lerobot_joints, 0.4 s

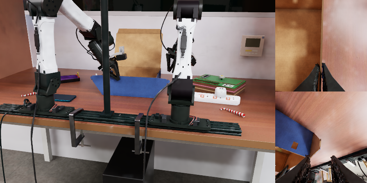R joints 1 107 89 -85 -17 46, 293 -198 135, -23 29 -93, -74 -67 -3, 30. L joints -22 93 57 -39 32 64, 270 48 90, 2 -58 -82, -100 -1 -1, 3. Camera -749 -257 367, 93 19 -31, 20 -98 1
{"right_j1.pos": 0.7, "right_j2.pos": 106.9, "right_j3.pos": 88.6, "right_j4.pos": -85.3, "right_j5.pos": -16.9, "right_j6.pos": 45.9, "right_grip.pos": 34, "left_j1.pos": -22.0, "left_j2.pos": 92.7, "left_j3.pos": 57.0, "left_j4.pos": -39.1, "left_j5.pos": 32.2, "left_j6.pos": 63.7, "left_grip.pos": 3}

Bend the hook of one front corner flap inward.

{"right_j1.pos": -0.3, "right_j2.pos": 108.2, "right_j3.pos": 88.7, "right_j4.pos": -84.8, "right_j5.pos": -16.2, "right_j6.pos": 48.4, "right_grip.pos": 35, "left_j1.pos": -22.2, "left_j2.pos": 93.1, "left_j3.pos": 56.8, "left_j4.pos": -39.9, "left_j5.pos": 32.0, "left_j6.pos": 63.4, "left_grip.pos": 0}
